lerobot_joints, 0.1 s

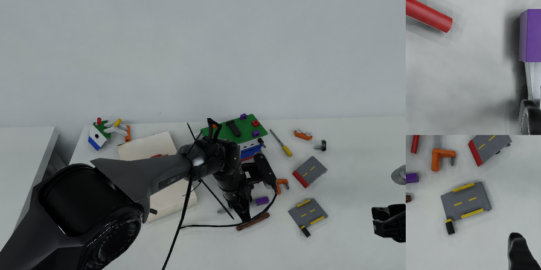R joints 7 51 -28 -3 34 3, 231 -273 173, 60 4 -80, 8 -100 0, 29. L joints -40 130 -91 -17 44 49, 333 -48 18, 7 -28 -96, -98 -19 -1, 5. Camera 37 36 585, 68 1 -73, -1 -100 -3
{"right_j1.pos": 7.4, "right_j2.pos": 50.8, "right_j3.pos": -28.0, "right_j4.pos": -2.9, "right_j5.pos": 34.1, "right_j6.pos": 3.3, "right_grip.pos": 30, "left_j1.pos": -39.6, "left_j2.pos": 129.5, "left_j3.pos": -91.0, "left_j4.pos": -16.7, "left_j5.pos": 43.5, "left_j6.pos": 48.7, "left_grip.pos": 5}

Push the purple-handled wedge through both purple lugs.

{"right_j1.pos": 7.4, "right_j2.pos": 50.8, "right_j3.pos": -28.0, "right_j4.pos": -2.9, "right_j5.pos": 34.1, "right_j6.pos": 3.3, "right_grip.pos": 25, "left_j1.pos": -39.1, "left_j2.pos": 125.1, "left_j3.pos": -91.6, "left_j4.pos": -15.4, "left_j5.pos": 48.6, "left_j6.pos": 47.4, "left_grip.pos": 0}
